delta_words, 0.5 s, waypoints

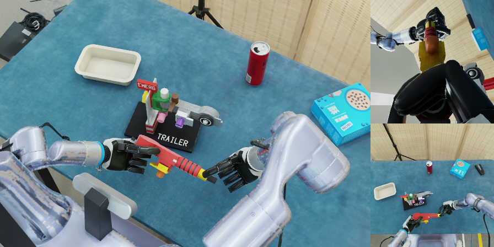R 47 978 500, -99 14 7, 16 86 49, 21, tips -22 95 111, -42 112 137, -31 76 72, -48 78 65, -63 79 55. L -63 969 560, 95 -29 9, 19 81 55, 31, tips 10 93 116, 31 118 140, 28 79 84, 44 75 72, 59 76 62. Camera 1135, 0 83 55, 100 0 0

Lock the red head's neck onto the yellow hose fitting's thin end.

R left 1 up 2 away 5 tipleft 1 close 21t499499501i500500500 L right 2 up 5 away 2 ccw 1 tipright 2 close 31t500500500i500500500l500500500
